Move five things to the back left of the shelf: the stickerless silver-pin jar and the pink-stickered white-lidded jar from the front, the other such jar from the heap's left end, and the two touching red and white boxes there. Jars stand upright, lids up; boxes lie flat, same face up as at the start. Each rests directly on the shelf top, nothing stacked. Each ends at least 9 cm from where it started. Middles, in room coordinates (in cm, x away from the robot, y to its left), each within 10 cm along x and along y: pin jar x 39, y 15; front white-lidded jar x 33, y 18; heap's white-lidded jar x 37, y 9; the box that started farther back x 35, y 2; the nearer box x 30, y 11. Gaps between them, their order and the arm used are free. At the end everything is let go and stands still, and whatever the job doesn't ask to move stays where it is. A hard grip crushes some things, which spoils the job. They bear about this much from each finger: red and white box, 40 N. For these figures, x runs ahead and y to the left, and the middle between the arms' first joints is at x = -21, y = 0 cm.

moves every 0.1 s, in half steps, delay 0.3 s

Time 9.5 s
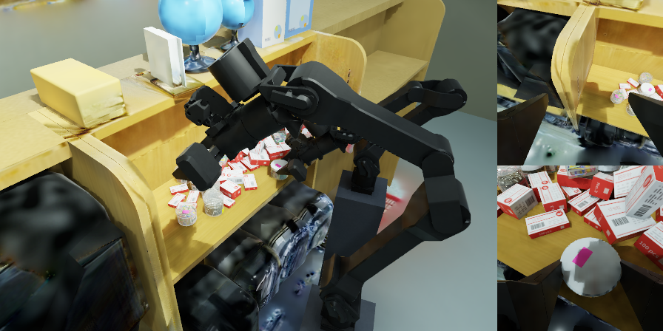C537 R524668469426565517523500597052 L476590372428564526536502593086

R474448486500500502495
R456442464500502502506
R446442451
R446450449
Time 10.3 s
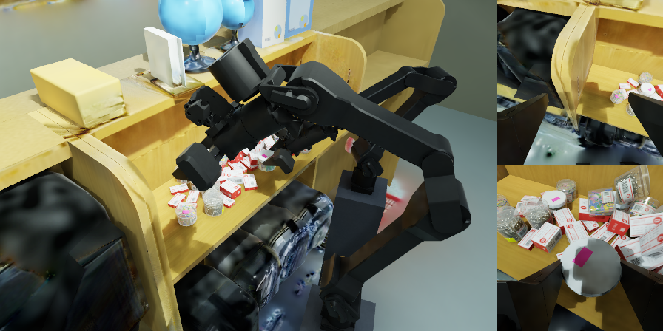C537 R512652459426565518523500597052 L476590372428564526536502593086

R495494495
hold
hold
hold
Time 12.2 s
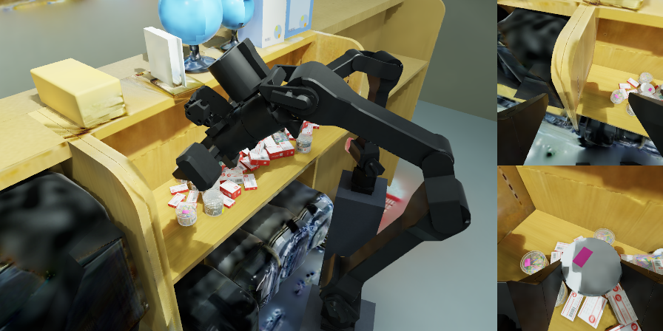C537 R473638444425565515520501598052 L476590372428564526536502593086

R395528456
R403538457500494500500
R412542460
R422548462500494500500
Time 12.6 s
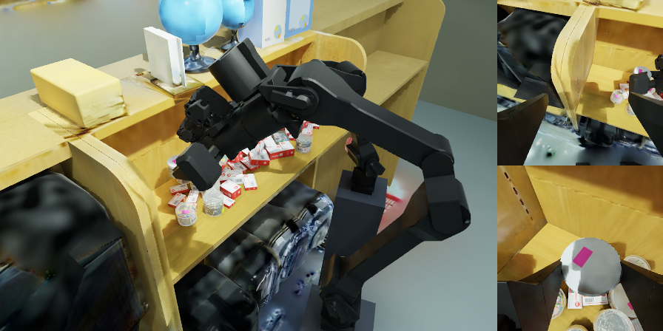C537 R451642435425565512516501599052 L476590372428564526536502593086

R432546465
R444544468500496502500
R455540472
R464534479
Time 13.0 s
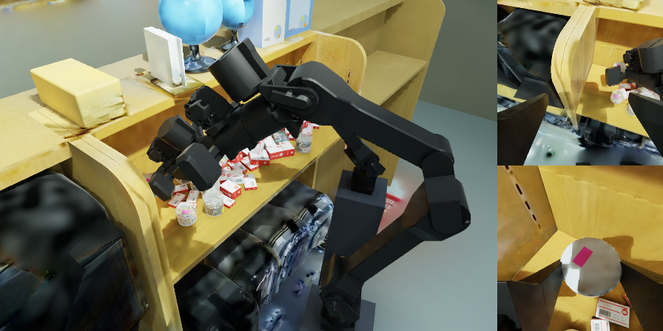C537 R434652427424565510513501599052 L476590372428564526536502593086

R474524486
R485514492500498502500
R494504497
hold
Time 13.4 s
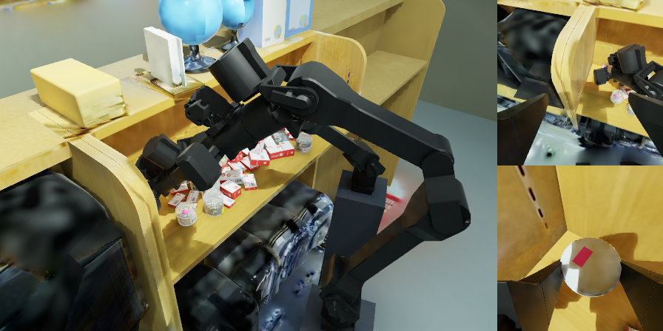C537 R426660422424565508511501599052 L476590372428564526536502593086

hold
hold
hold
hold
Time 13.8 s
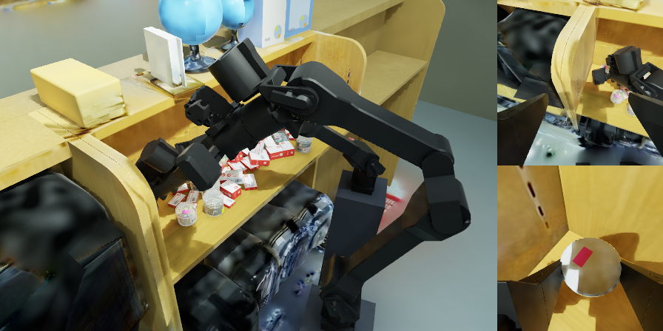C537 R425661421424564508511501599052 L476590372428564526536502593086

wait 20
R497500504
R496506503
R491502505
R492504503
R494506503
R494506503
R494506503
R491504505
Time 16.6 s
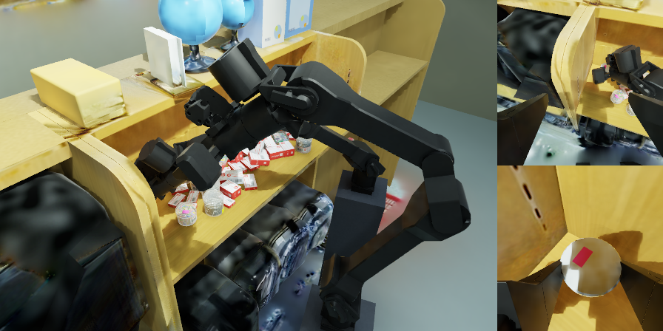C537 R424662422423564508511501599052 L476590372428564526536502593086

R494504503
R494506503
R494506503
R496508503
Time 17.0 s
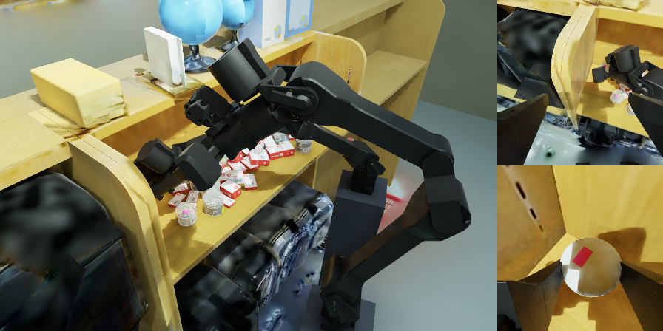C537 R422663423423564508511501599052 L476590372428564526536502593086

R496508501
R498510502
R498508500
R498510502
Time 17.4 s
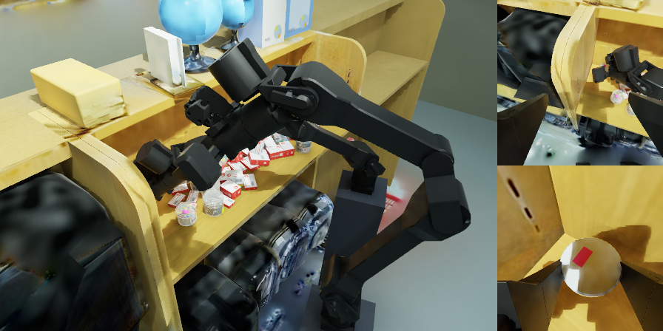C537 R421664423424564508511501599052 L476590372428564526536502593086

R498508502
R498510500
R498510502
R498510502
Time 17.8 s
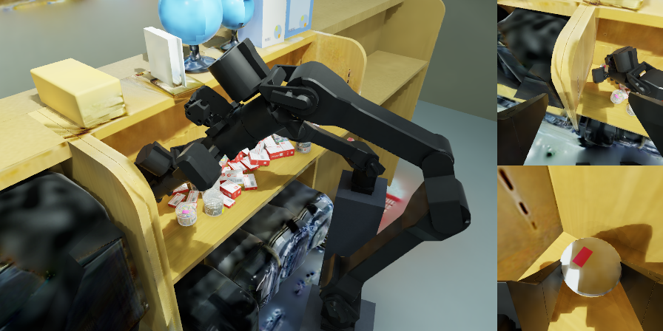C537 R421666424424564508511501599052 L476590372428564526536502593086

R500508500
R500510500
R500500500
R500500500
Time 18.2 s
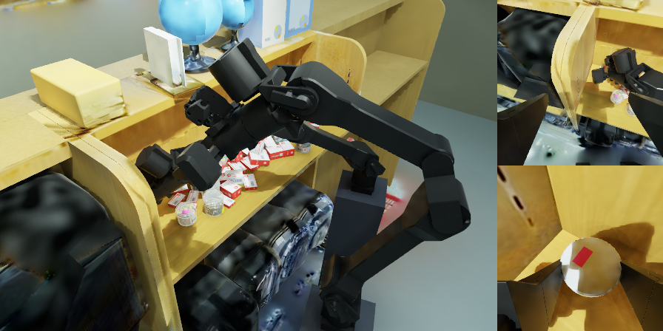C537 R421668424424564508511501599052 L476590372428564526536502593086

hold
hold
hold
R500500500500500500519
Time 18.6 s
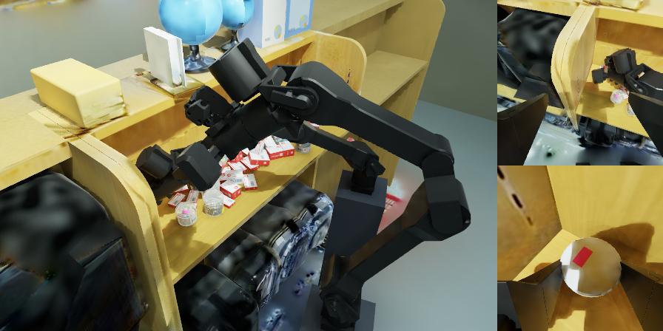C537 R421668424423564508511501599052 L476590372428564526536502593086

R500500500500500500519
R500500500500500500512
hold
hold
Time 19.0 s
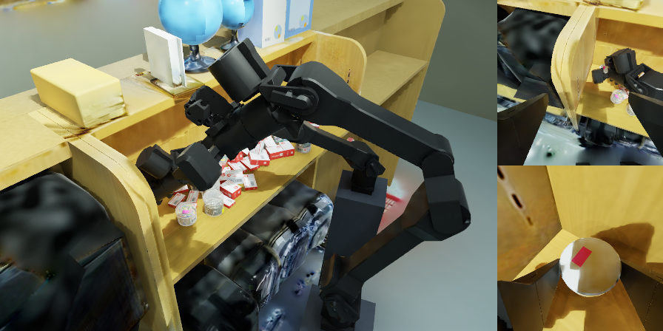C537 R421668424423564508511501599066 L476590372428564526536502593086

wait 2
R510494499
R521486497
R537474497500496500500
R547464496500490500500
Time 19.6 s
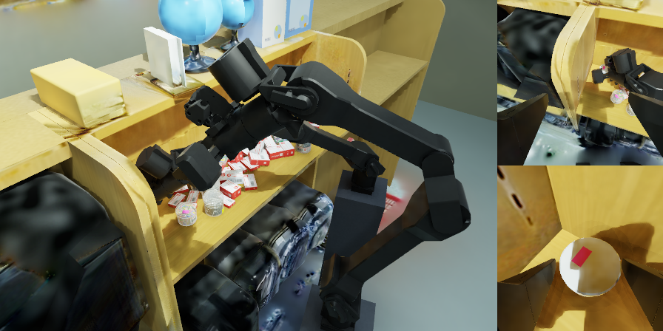C537 R421668424424564508511501599071 L476590372428564526536502593086

R552456501500482500500
R554456505502476500500
R546464506502480500500
R534472504500486500500
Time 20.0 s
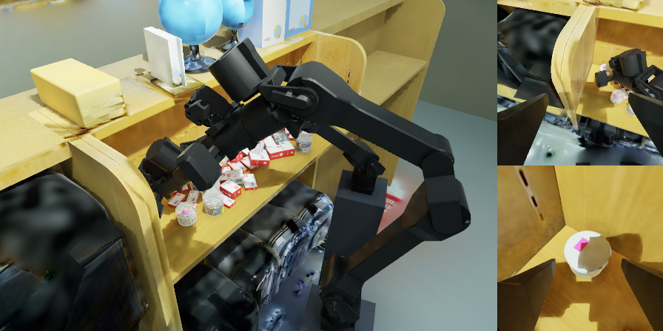C537 R428662423423564504506501600071 L476590372428564526536502593086

R516486502500494498500
R506496501
hold
hold
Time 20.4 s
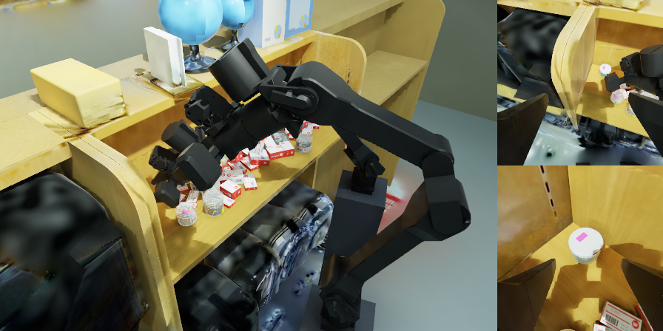C537 R436655424423564495494501600071 L476590372428564526536502593086

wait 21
R505500505498504498500
R521506523495516491500
R543512544492530483500
R562514563489544476500
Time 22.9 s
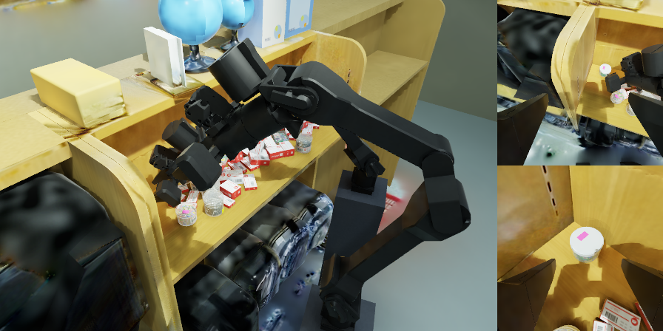C537 R437655424424565495494501600071 L476590372428564526536502593086

R579512575489554474500
R591508579493558477500
R595504575497558479500
R588500566498550484500
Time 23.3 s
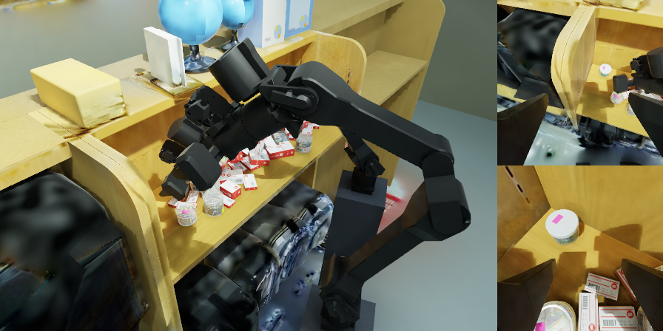C537 R446656434433574508517505598071 L476590372428564526536502593086

R572498552500540488500
R544498532501526494500
R518498515500510498500
R504500503
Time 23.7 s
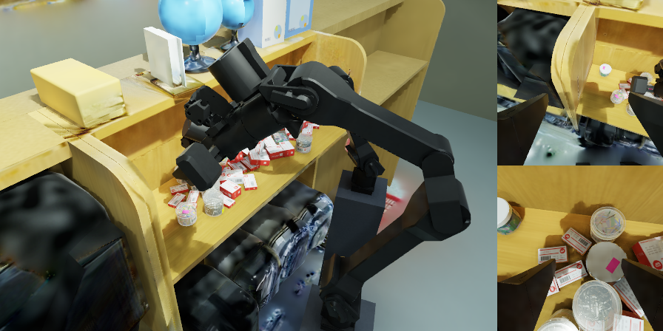C537 R463657448450582529553502585071 L476590372428564526536502593086

hold
hold
hold
hold
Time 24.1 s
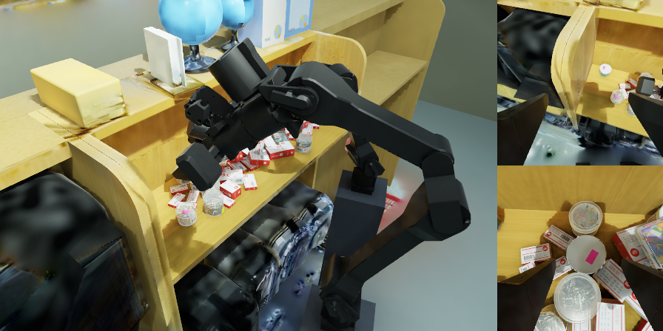C537 R467656451454582533559501581071 L476590372428564526536502593086

R498502500
R496504501
R496508503
R497510504
R497510504
R498508500
R498508502
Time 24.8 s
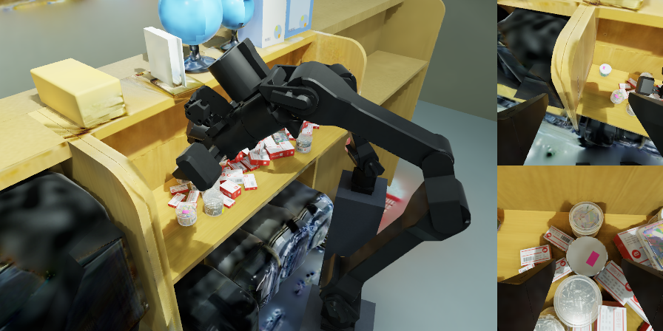C537 R467657452454582533559501581071 L476590372428564526536502593086

R498508502
R497510504
R497510504
R497510504
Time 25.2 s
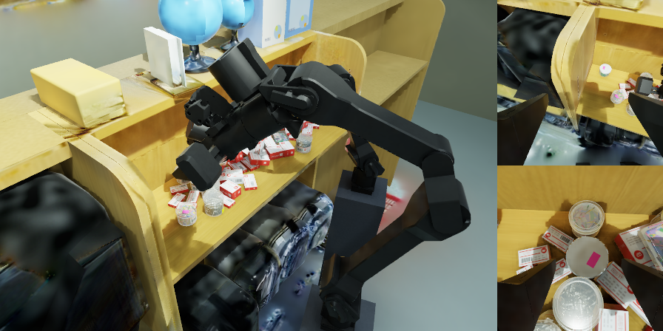C537 R466658452454582533559501581071 L476590372428564526536502593086

R496510503
R498508502
R498508502
R498508502
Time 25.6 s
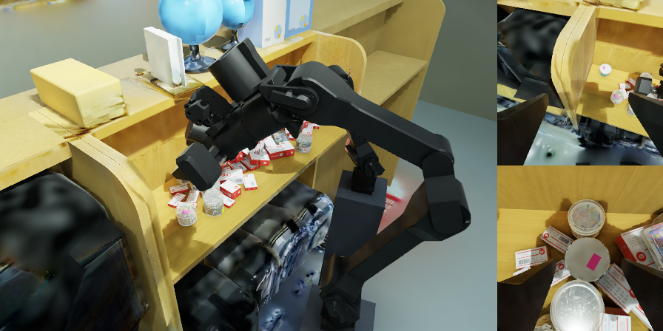C537 R465660453454582533559501581071 L476590372428564526536502593086

R497510504
R496510503
R496510503
R496508501
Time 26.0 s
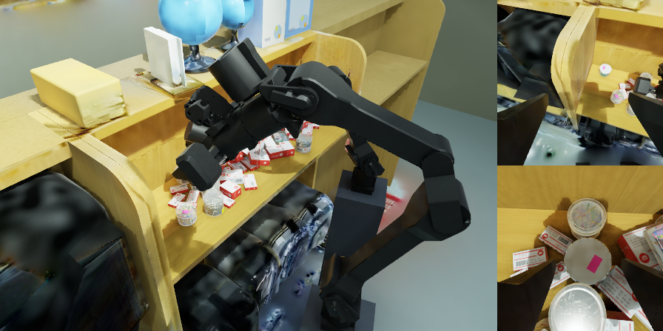C537 R465661453454582533559501581071 L476590372428564526536502593086

R498504502
R497508504
R497510504
R497510504
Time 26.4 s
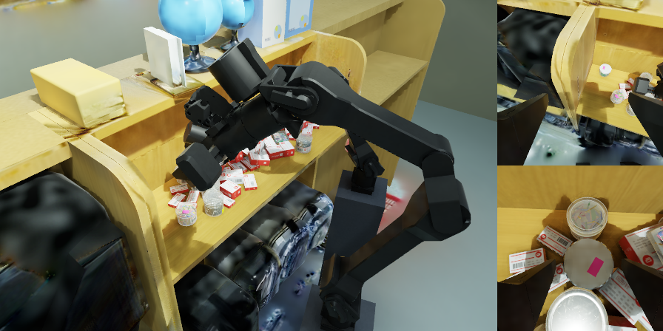C537 R464663454454582533559501581071 L476590372428564526536502593086

R496508501
R496508503
R496508503
R498506502
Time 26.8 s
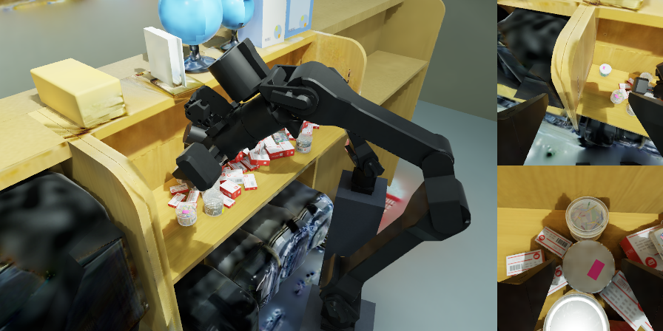C537 R463664454454582533559501581071 L476590372428564526536502593086

R497508504
R498508502
R497510504
R498508502
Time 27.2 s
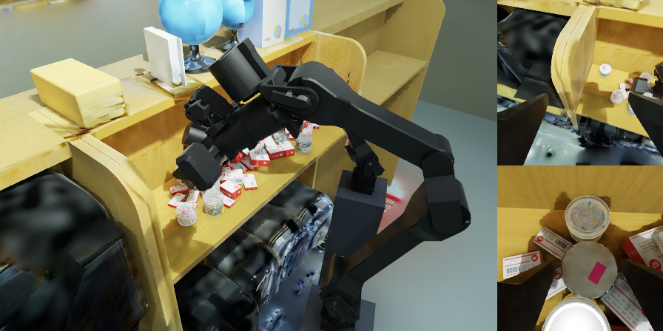C537 R462666455454582533559501581071 L476590372428564526536502593086

R500504500
hold
hold
hold
